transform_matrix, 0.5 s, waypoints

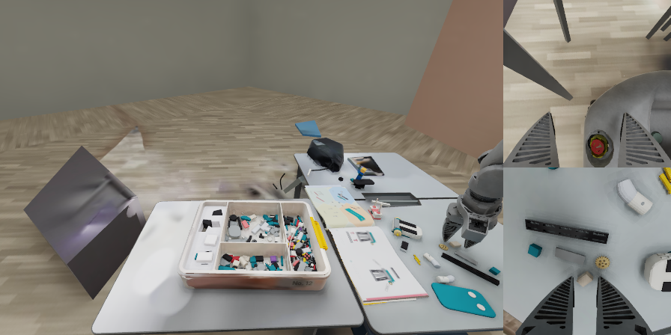R 528 -670 26, 16 -30 -94, 62 77 -15, 41. L 204 265 -207, 35 0 -94, 0 -100 0, 119. Base. Camera 43 24 590, 86 1 -50, 2 -100 0
right matrix: -0.771 0.616 0.159 0.528 0.556 0.774 -0.304 -0.670 -0.310 -0.146 -0.939 0.026; gripper: 0.041
left matrix: 0.938 -0.002 0.347 0.204 -0.001 -1.000 -0.002 0.265 0.347 0.002 -0.938 -0.207; gripper: 0.119
base: 0.000 0.000 0.000

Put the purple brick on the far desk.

right matrix: -0.775 0.614 0.147 0.523 0.554 0.773 -0.310 -0.666 -0.304 -0.159 -0.939 0.065; gripper: 0.042
